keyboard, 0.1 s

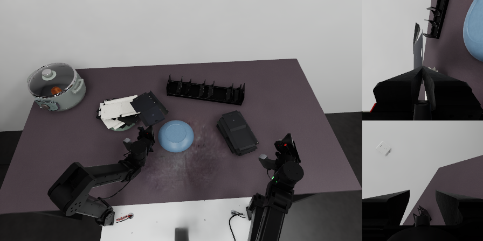R 419 713 335, 44 6 90, 56 76 -32, 44. L -145 833 458, 17 19 97, 14 97 -22, 0. Camera 986, 0 86 51, 100 1 0

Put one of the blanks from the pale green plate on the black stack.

L> d17 r1 s3 e1 x1
